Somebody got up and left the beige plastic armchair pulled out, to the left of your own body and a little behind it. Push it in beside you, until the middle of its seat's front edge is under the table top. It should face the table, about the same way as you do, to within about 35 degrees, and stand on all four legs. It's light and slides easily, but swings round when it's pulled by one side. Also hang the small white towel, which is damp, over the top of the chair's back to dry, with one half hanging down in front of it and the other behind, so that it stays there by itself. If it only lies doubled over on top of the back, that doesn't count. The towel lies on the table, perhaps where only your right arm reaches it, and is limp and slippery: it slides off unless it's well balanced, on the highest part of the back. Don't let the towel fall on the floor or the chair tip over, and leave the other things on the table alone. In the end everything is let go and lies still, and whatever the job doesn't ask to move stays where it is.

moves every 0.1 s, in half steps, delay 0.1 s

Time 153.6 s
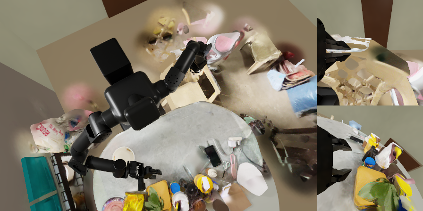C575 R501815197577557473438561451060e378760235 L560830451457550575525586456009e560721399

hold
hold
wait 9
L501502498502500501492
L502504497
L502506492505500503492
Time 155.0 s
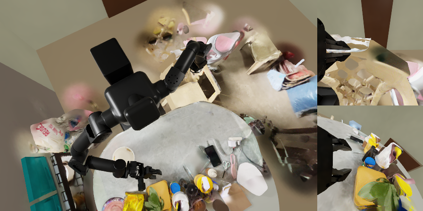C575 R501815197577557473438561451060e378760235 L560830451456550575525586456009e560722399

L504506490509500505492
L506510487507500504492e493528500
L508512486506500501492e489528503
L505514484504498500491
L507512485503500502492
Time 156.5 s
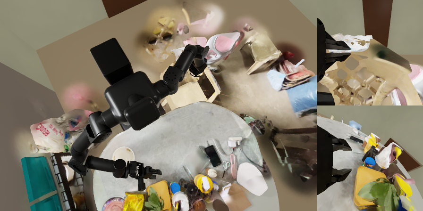C575 R501815197577557473438561451060e378760235 L561833448454541579520591465009e558730398

hold
hold
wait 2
L500502500502500501492
L501504498505500503491
L502508497507500504492
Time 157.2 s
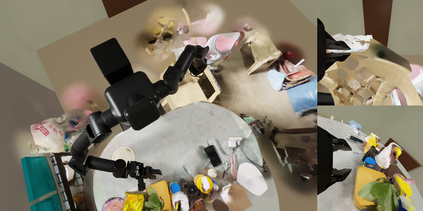C575 R501815197577557473438561451060e378760235 L561833448453539579519592467009e558732398

L504512493507500504492e485534498
L504510493e480530502
L499514490500496500492
L500506496
L499504497
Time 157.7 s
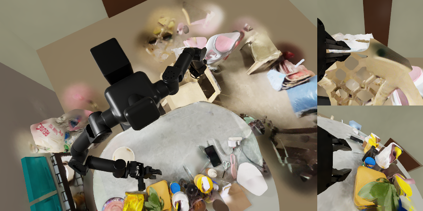C575 R501815197577557473438561451060e378760235 L561834447452535581517594470009e556737398

hold
hold
hold
hold
hold
L500500500500500500537
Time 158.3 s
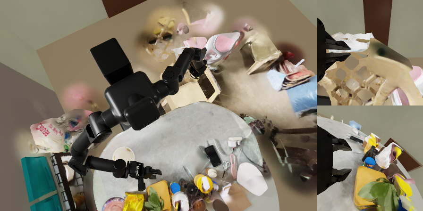C575 R501815197577557473438561451060e378760235 L561835447452534581517594470009e556737397

L500500500500500500537
L500500500500500500528
L500500500500500500509
hold
hold
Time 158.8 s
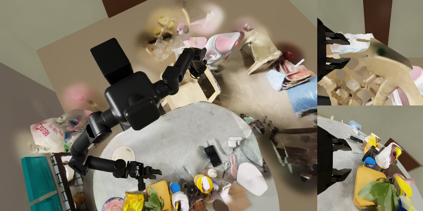C575 R501815197577557473438561451060e378760235 L561835447452534581517594470043e556736398

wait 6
L508496484496502500500
L515494467491502499500
L527478448485504498500
L530464436479506496500
L525458447480506497500
L515458460484506499500e518430502
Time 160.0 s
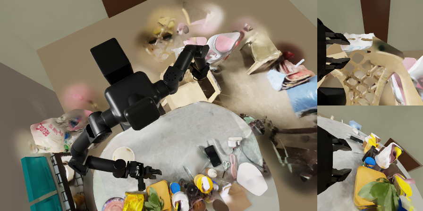C575 R501815197577557473438561451060e378760235 L567829433455547576518588456043e558727399

L508466472488504500500e522440495
L508472484494504499500
L503486495
L500494500e508488495
Le511492493
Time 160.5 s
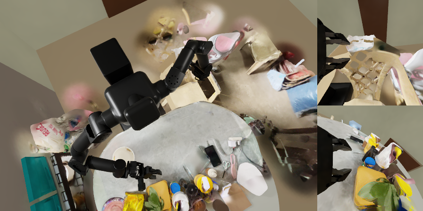C575 R501815197577557473438561451060e378760235 L568825429456553573519584450043e559718399

hold
hold
hold
hold
hold
hold
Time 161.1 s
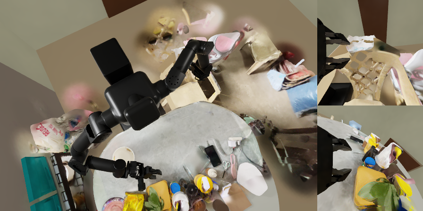C575 R501815197577557473438561451060e378760235 L568824429457553573518584450043e560717399

hold
hold
hold
hold
hold
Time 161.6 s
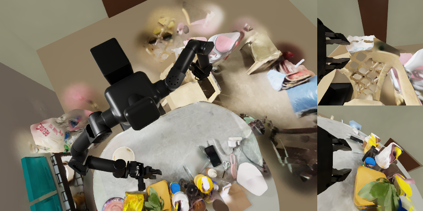C575 R501815197577557473438561451060e378760235 L568824429457553573518585450043e560717399

hold
hold
hold
hold
hold
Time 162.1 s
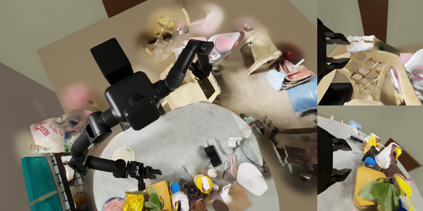C575 R501815197577557473438561451060e378760235 L568824429457553573518584450043e560717399

done
